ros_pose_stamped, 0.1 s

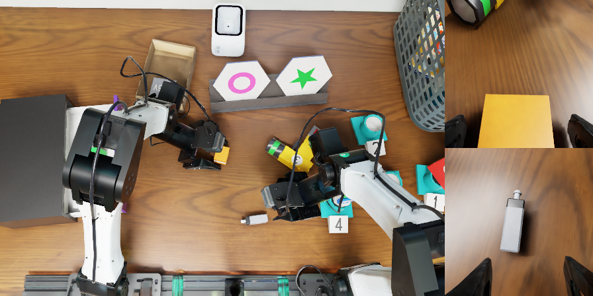R 178 -101 60, -17 62 -77, 96 27 0, 49. L 317 28 15, -21 -80 -57, -97 25 2, 71. Camera 26 34 900, 33 -2 -94, 0 -100 2
right_pose: {position: {x: 0.1776, y: -0.1007, z: 0.0597}, orientation: {x: -0.568, y: -0.749, z: -0.207, w: 0.272}}
right_gripper: {position: 0.0492}
left_pose: {position: {x: 0.3168, y: 0.0275, z: 0.0147}, orientation: {x: 0.546, y: -0.697, z: 0.280, w: 0.371}}
left_gripper: {position: 0.0711}

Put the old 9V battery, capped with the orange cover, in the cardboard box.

right_gripper: {position: 0.0500}
left_pose: {position: {x: 0.3169, y: 0.0274, z: 0.0156}, orientation: {x: 0.545, y: -0.696, z: 0.282, w: 0.373}}
left_gripper: {position: 0.0316}
